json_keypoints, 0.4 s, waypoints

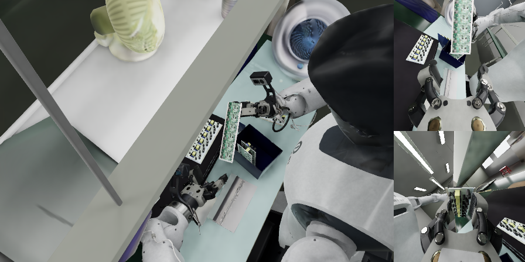R 332 -138 291, 52 72 45, 75 -14 -65, 44. L 309 64 235, -12 -97 -19, -83 -1 56, 88. Camera 169 409 1187, 23 -42 -88, -87 -49 0
{"right": {"points": [268.8, -224.6, 236.6, 307.8, -133.7, 311.7, 355.7, -142.6, 270.5]}, "left": {"points": [322.5, 181.3, 257.9, 264.1, 63.6, 264.8, 353.1, 65.1, 204.3]}}

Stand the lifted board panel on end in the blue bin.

{"right": {"points": [255.5, -286.3, 329.9, 285.1, -171.9, 353.4, 303.0, -176.8, 346.1]}, "left": {"points": [282.7, 193.9, 238.1, 208.2, 89.9, 207.2, 313.4, 76.5, 187.2]}}
